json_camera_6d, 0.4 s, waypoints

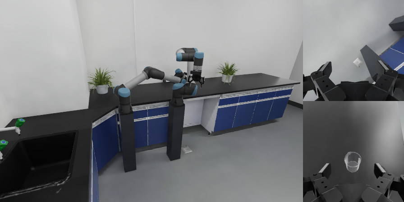R 517 -239 2188, 61 51 61, 51 33 -79, 85. L 397 -128 1417, -1 92 38, -91 -17 38, 85. Camera 757, 0 -92 -39
{"right": {"position": [0.517, -0.239, 2.188], "rotation": [0.605, -0.794, 0.055, 0.509, 0.332, -0.794], "gripper": 0.085}, "left": {"position": [0.397, -0.128, 1.417], "rotation": [-0.413, 0.344, -0.843, -0.911, -0.167, 0.377], "gripper": 0.085}}

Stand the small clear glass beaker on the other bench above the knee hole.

{"right": {"position": [0.517, -0.241, 2.188], "rotation": [0.604, -0.795, 0.054, 0.509, 0.333, -0.794], "gripper": 0.085}, "left": {"position": [0.397, -0.128, 1.417], "rotation": [-0.413, 0.345, -0.843, -0.911, -0.167, 0.377], "gripper": 0.085}}
